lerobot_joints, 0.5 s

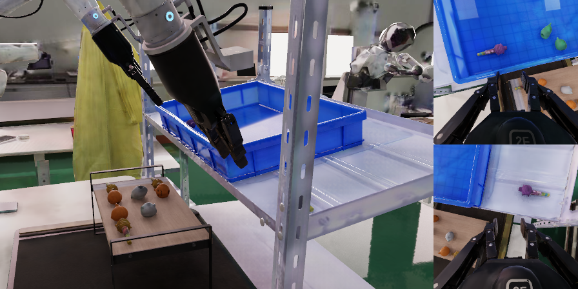R joints 115 -52 -70 69 -101 -76 108, 615 -212 390, 50 22 -84, 26 -96 -9, 41. L joints -116 40 69 -71 97 75 -101, 598 304 396, 56 -19 -80, -19 -98 10, 40. Camera 349 -890 620, 32 91 -27, 94 -33 0
{"right_j1.pos": 114.8, "right_j2.pos": -52.2, "right_j3.pos": -70.2, "right_j4.pos": 68.7, "right_j5.pos": -100.5, "right_j6.pos": -75.9, "right_j7.pos": 108.0, "right_grip.pos": 44, "left_j1.pos": -115.5, "left_j2.pos": 39.6, "left_j3.pos": 69.3, "left_j4.pos": -71.2, "left_j5.pos": 97.3, "left_j6.pos": 74.8, "left_j7.pos": -101.0, "left_grip.pos": 42}

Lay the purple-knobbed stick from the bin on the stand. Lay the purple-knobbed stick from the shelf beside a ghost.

{"right_j1.pos": 117.3, "right_j2.pos": -57.2, "right_j3.pos": -70.1, "right_j4.pos": 54.3, "right_j5.pos": -104.0, "right_j6.pos": -73.6, "right_j7.pos": 112.0, "right_grip.pos": 45, "left_j1.pos": -119.5, "left_j2.pos": 49.2, "left_j3.pos": 70.8, "left_j4.pos": -55.2, "left_j5.pos": 101.7, "left_j6.pos": 76.0, "left_j7.pos": -107.9, "left_grip.pos": 42}
